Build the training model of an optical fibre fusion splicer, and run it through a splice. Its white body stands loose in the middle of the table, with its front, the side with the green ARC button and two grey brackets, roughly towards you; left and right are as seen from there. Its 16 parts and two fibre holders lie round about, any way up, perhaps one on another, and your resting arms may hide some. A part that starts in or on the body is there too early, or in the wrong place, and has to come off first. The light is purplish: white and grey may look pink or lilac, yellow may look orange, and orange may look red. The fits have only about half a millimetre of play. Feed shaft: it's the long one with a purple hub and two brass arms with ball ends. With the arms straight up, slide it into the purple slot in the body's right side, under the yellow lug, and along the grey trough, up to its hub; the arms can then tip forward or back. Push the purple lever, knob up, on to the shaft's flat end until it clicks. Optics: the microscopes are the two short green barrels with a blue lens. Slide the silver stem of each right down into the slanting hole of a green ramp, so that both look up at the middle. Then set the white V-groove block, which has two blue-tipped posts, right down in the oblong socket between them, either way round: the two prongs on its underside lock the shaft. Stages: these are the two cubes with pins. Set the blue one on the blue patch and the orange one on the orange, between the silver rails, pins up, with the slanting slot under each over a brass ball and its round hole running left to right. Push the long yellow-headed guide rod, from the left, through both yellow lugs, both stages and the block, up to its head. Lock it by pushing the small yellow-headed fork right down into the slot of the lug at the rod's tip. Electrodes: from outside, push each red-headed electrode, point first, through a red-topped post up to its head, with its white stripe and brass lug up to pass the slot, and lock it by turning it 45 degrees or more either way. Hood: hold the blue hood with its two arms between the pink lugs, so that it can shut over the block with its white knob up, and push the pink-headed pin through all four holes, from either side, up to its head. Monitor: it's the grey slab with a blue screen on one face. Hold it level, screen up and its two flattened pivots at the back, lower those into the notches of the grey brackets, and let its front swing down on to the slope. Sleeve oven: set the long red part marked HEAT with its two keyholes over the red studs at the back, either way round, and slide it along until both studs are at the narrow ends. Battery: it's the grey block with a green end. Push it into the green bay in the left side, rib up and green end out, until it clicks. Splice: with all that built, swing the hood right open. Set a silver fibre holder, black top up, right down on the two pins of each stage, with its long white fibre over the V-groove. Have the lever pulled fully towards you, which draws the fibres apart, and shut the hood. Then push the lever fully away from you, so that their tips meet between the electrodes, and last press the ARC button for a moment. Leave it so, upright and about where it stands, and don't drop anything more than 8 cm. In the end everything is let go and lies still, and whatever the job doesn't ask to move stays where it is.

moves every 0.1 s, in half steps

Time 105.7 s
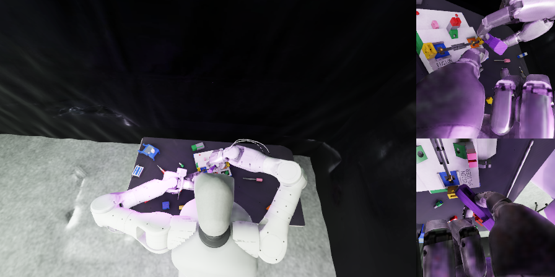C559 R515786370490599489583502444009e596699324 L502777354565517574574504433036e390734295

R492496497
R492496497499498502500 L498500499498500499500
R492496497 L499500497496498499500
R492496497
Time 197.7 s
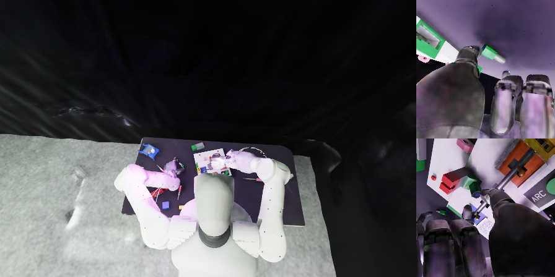C559 R517809388480586547598520506026e579707332 L457825393532587538434491575055e414724329

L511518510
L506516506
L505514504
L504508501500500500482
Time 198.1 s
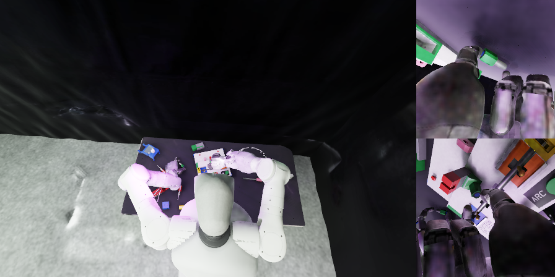C559 R517809388480586547598520506026e579707332 L458828395532587539435491575055e416727331

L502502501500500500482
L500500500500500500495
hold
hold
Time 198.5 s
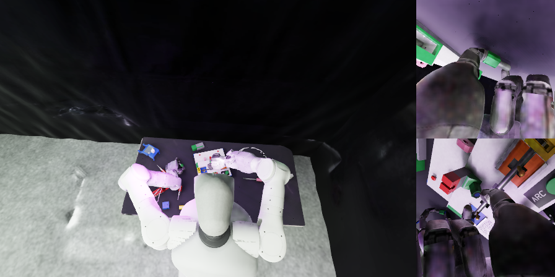C559 R517809388480586547598520506026e579707332 L459829395532586539435490575039e417727331

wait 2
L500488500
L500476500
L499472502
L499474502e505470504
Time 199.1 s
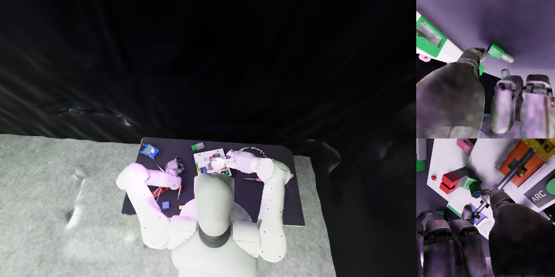C559 R517809388480586547598520506026e579707332 L458824395532587538435491575039e416723330

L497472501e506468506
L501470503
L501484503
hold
